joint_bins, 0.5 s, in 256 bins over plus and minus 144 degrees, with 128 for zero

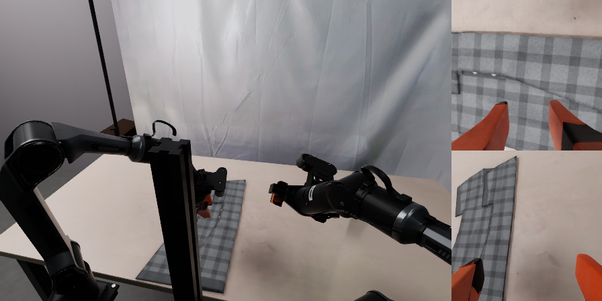R joints 34 49 -33 -6 35 39, 213 -171 209, 62 33 -71, 6 -93 -37, 80. L joints -45 89 -57 -4 41 48, 252 53 124, 25 -26 -93, -97 -9 -24, 35. Camera -272 -95 620, 86 15 -49, 17 -98 0

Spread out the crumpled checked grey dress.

145 158 107 125 139 150 158 145 147 105 120 136 143 108
